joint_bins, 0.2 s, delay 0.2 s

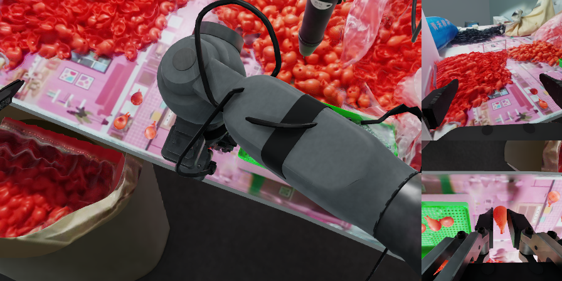R joints -134 -69 98 97 0 19 -67, 460 5 76, 15 6 -99, -8 100 5, 20. L joints 98 -64 -70 -135 -40 32 25, 420 320 179, 93 -27 -26, -27 -96 3, 100. Camera 155 -135 959, 33 15 -93, 41 -91 0

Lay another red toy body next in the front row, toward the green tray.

121 117 128 108 144 138 124 21 128 128 128 128 128 128 128 255
